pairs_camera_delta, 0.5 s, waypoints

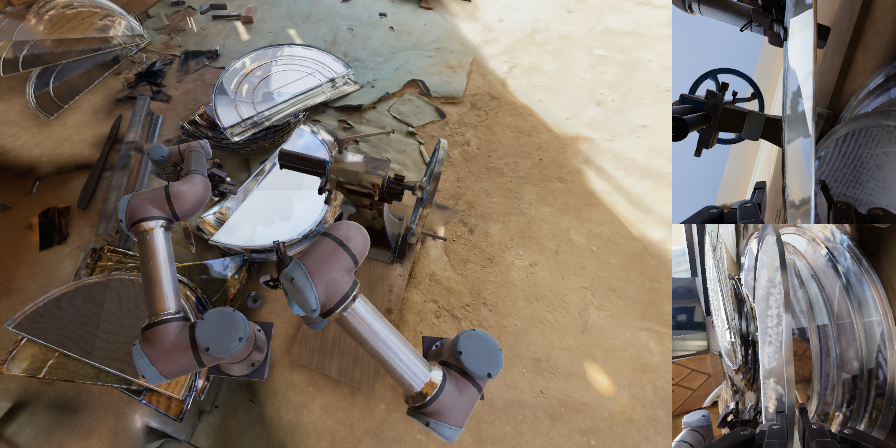R -212 77 1272, -38 -51 77, 0 84 55, 11. L -413 -146 1443, 97 23 -1, -16 69 71, 43. Camera 1357, 2 -50 -87

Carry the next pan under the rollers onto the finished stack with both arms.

R: position x=+0 y=-1 z=+0 rotation rx=-0.1 ry=+0.0 rz=+0.1 grip=-11 | L: position x=+33 y=+20 z=+18 grip=+1
